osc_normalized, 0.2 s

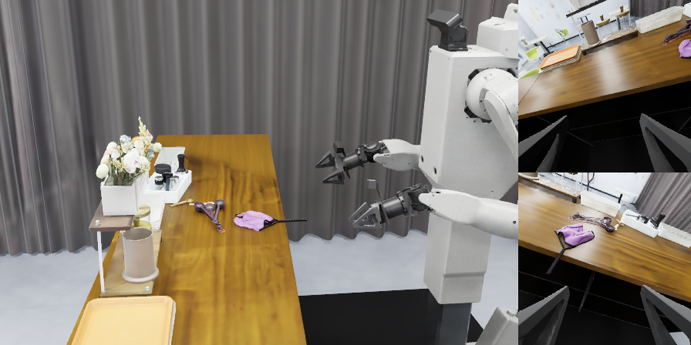R 449 -242 137, 93 0 -37, 12 -95 29, 89. L 449 249 160, 94 0 -35, -11 -95 -30, 90. Base. Camera 885 1812 902, -9 -94 -34, -100 10 0

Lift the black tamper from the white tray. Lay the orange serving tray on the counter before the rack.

[0.000, 0.000, 0.000, 0.000, 0.000, 0.000, -0.98, 0.000, 0.000, 0.000, 0.000, 0.000, 0.000, -0.99, 0.057, 0.000, 0.005]
